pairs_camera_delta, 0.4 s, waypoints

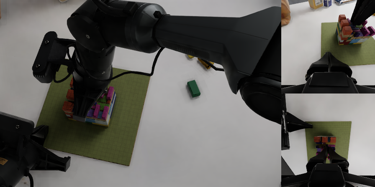R -91 -2 685, -15 42 89, 21 -87 45, 6. L -184 73 709, 23 -38 90, 96 26 -14, 0. Camera 688, -2 -40 -92

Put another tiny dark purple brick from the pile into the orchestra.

R: position x=+2 y=+3 z=+3 rotation rx=-0.4 ry=+0.4 rz=-0.5 grip=-6 | L: position x=-1 y=+6 z=+2 rotation rx=-1.8 ry=-0.3 rz=+0.1
